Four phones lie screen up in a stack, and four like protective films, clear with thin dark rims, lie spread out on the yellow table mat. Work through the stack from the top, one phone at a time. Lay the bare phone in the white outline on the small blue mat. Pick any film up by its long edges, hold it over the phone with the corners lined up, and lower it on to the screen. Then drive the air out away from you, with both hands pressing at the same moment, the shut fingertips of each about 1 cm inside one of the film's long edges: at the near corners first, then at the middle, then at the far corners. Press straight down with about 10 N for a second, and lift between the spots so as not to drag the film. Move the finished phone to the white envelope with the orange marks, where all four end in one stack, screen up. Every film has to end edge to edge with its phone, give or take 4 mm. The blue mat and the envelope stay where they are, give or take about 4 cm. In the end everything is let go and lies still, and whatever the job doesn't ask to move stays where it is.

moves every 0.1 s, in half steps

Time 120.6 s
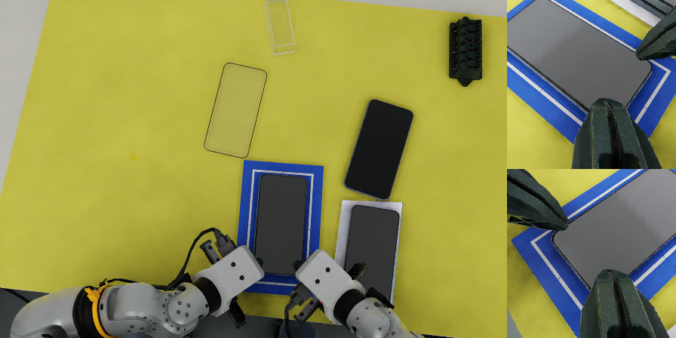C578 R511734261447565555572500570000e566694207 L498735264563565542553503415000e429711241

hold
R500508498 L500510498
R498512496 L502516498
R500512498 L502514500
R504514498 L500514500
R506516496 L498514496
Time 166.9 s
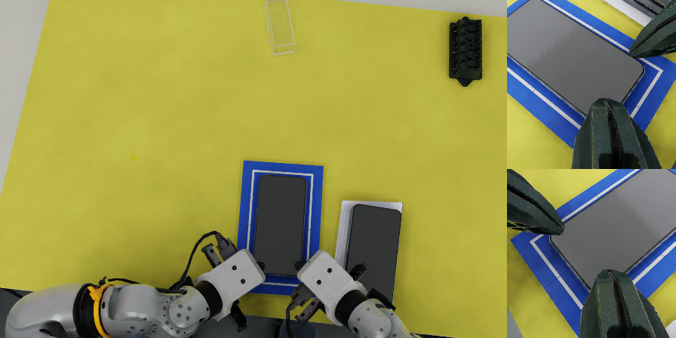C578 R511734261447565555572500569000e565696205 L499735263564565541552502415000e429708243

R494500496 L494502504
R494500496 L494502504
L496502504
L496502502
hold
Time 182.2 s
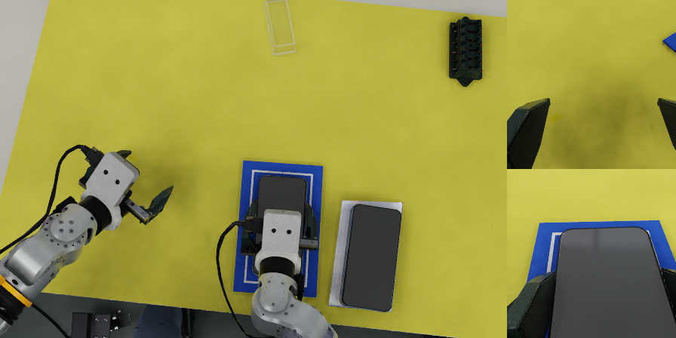C578 R506737286513550586599498486074e533724215 L458730297552559562576502435079e411688234

R498488506
R498488506
R498488506
R498490504
R498494502
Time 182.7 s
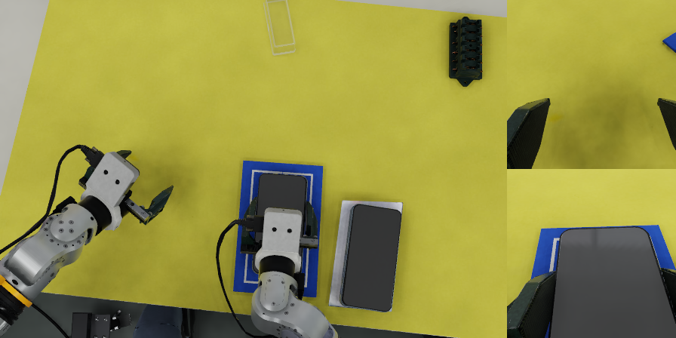C578 R506735287513549586599499486074e533724216 L458730297552559562576502435079e411688234

hold
hold
hold
R520482494
R539466487
R558460477498502500490
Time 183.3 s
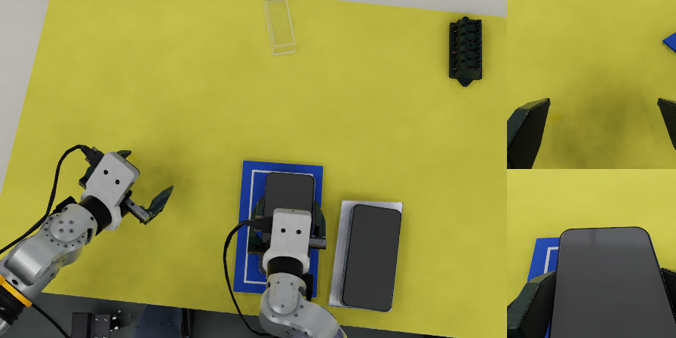C578 R509731286513548587599501485074e535723215 L458730297552559562576502435079e411688234

R566464473498504500490
R558472475
R562484475498504500490
R570496473
R568500473498504500490
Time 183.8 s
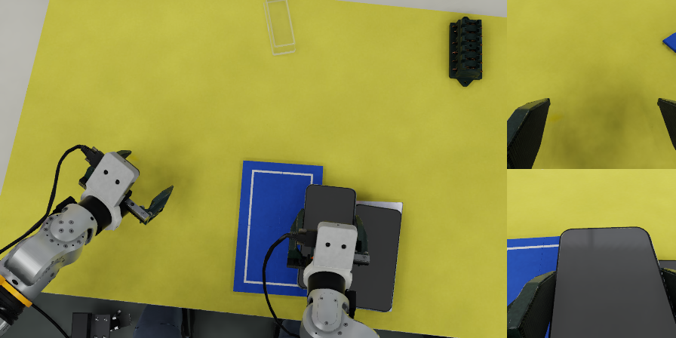C578 R524727280515550585598500482074e543720208 L458730297552559562576502435079e411688234

R566498477500506500490
R561496481e549460454
R561498481e549456454
R537498489
R532498494502504504490
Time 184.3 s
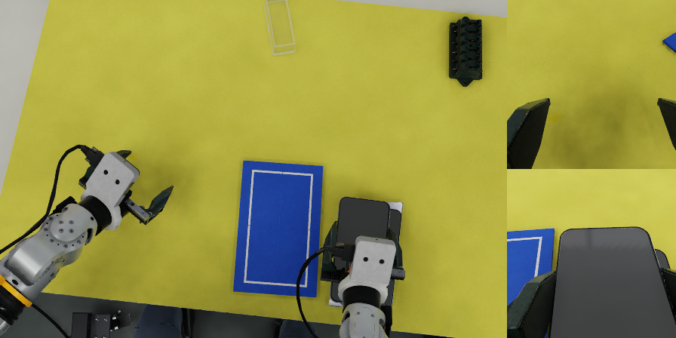C578 R534727276516550585598501481074e551713199 L458730297552559562576502435079e411688234

R533500491
R539502489500506498490
R533502491500506498490
R524508496e515480489
R518516497e513482491
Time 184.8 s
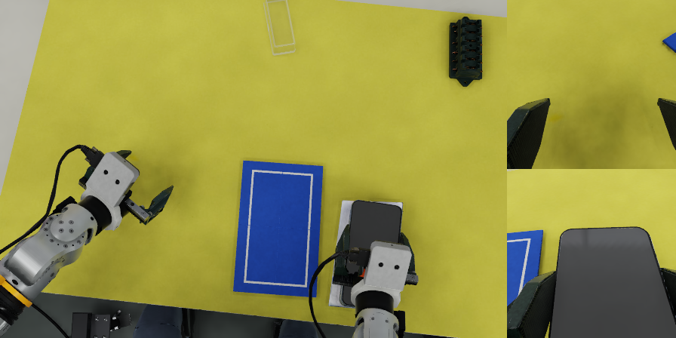C578 R538727275517549586598502480074e553710195 L458730297552559562576502435079e411688234

R512520497
R510522497
R512520497
R512516495
R512512495
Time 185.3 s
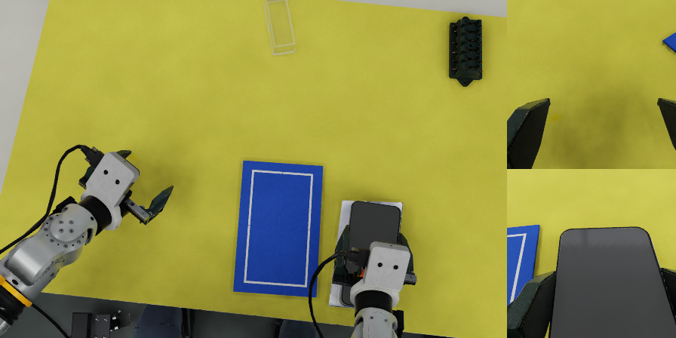C578 R539729275517549586598503479074e553709195 L458730297552559562576502435079e411688234

R510508495
R510506497
R510506497
R510506497
R510504497
R508502497
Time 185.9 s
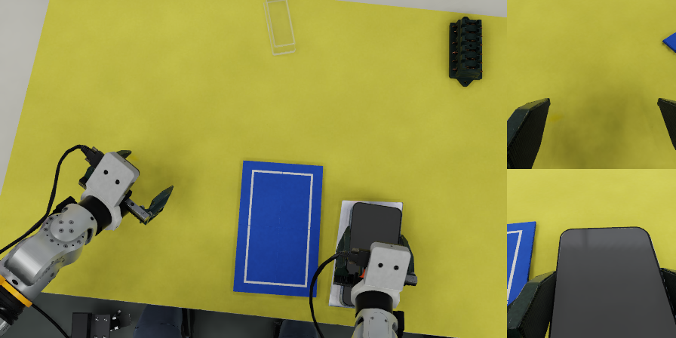C578 R539730274517550585598502479074e553709194 L458730297552559562576502435079e411688234

R506500500
hold
hold
hold
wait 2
R500500500500500500514
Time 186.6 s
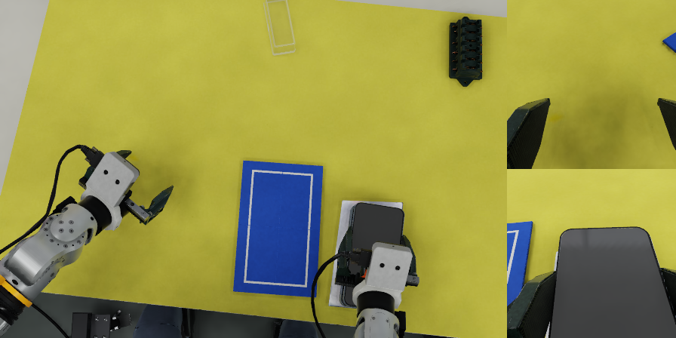C578 R540730274518550585598501478074e553709194 L458730297552559562576502435079e411688234

R500500500500500500508
R500500500500500500506
R498502498
R498502498
R498504498
R496496498
R496488498
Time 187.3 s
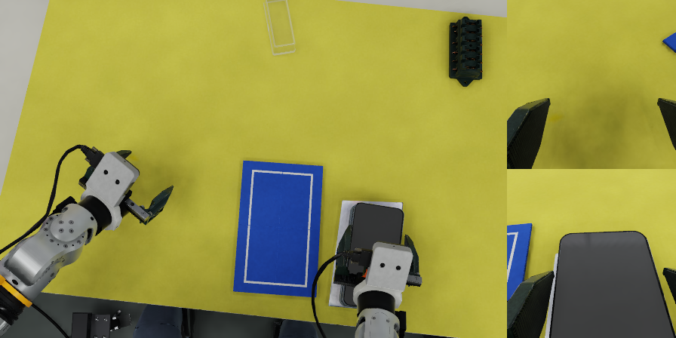C578 R540730274519549585598501478080e554709194 L458730297552559562576502435079e411688234

R494480498
R496476500
R523480506
R551484510e532462500
R575486516e536452497
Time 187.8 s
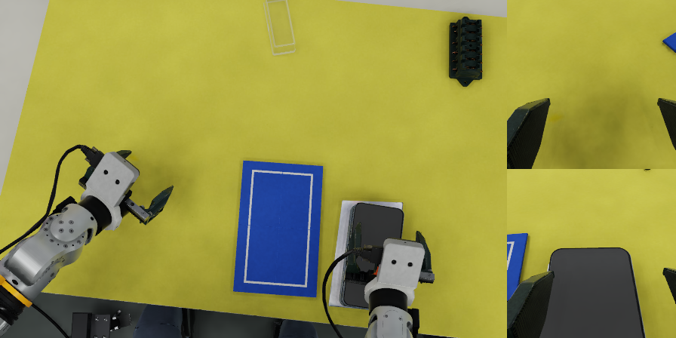C578 R545726275518549585598499480080e557705195 L458730297552559562576502435079e411688234

R576484518
R567484517
R551488512
R543490509
R539490507
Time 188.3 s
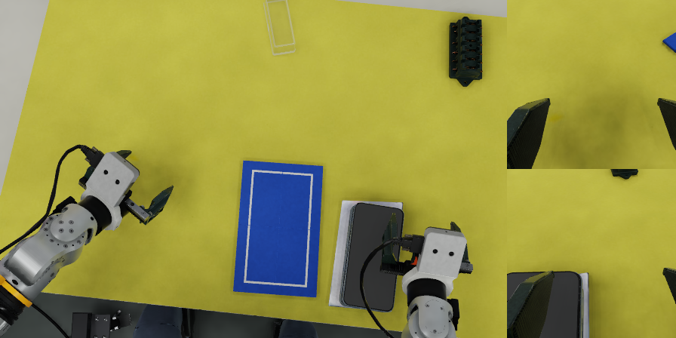C578 R556723278518550585598500480080e561700195 L458730297552559562576502435079e411688234

R537492507
R533494506
R529494506
R527492506
R524492504
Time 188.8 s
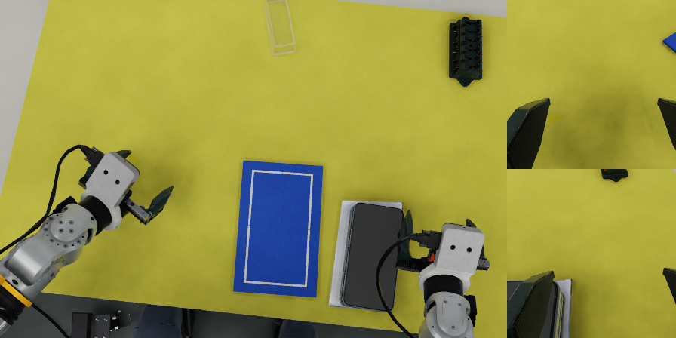C578 R561723279518550585598501479080e562698196 L458730297552559562576502435079e411688234

R524490504
R524492504
R518494503
R512496501
R510494501
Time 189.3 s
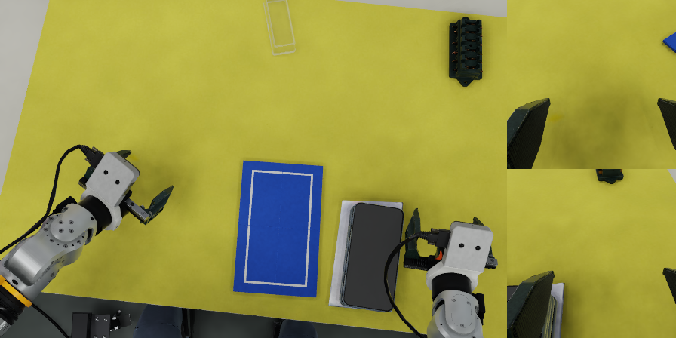C578 R563723280518550585598501479080e563697196 L458730297552559562576502435079e411688234

R510494501
R510494501
R508494501
R506496502
R504498500
hold
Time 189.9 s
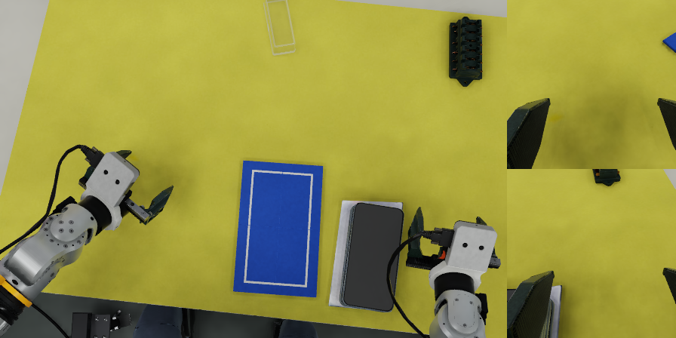C578 R564722280518550585598501478080e563697196 L458730297552559562576502435079e411688234

hold
hold
hold
hold
hold
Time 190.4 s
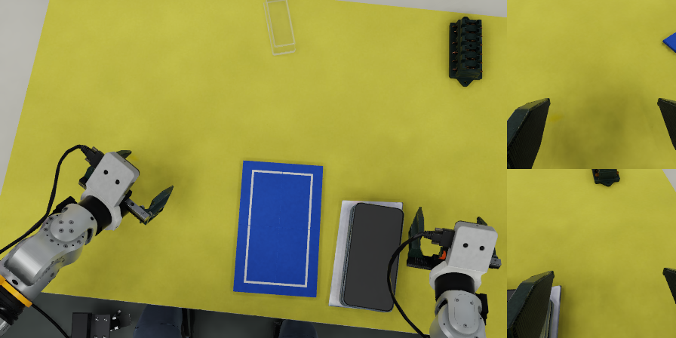C578 R564722280518549585598501478080e563697196 L458730297552559562576502435079e411688234

hold
hold
hold
hold
hold
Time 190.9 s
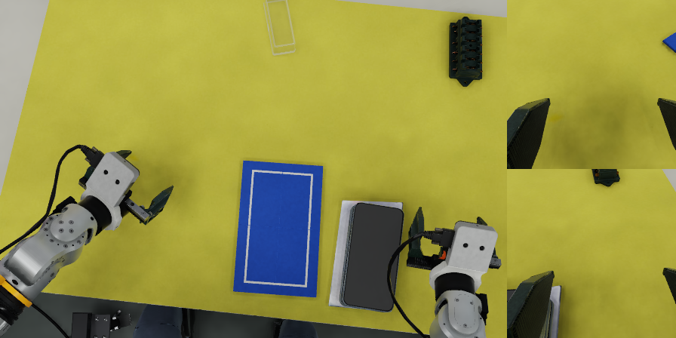C578 R564722280518549585598501478080e563697196 L458730297552559562576502435079e411688234

hold
hold
hold
hold
hold
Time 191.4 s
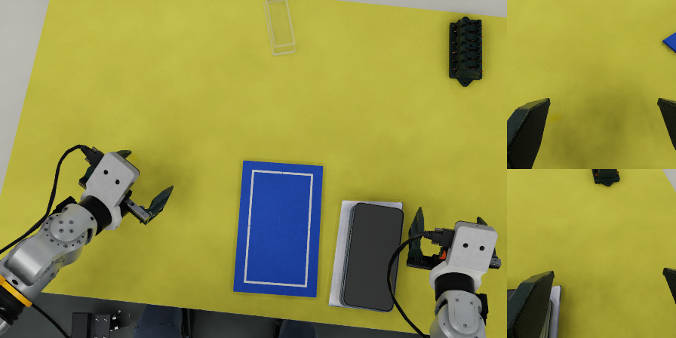C578 R564722280518549585598501478080e563697196 L458730297552559562576502435079e411688234

done
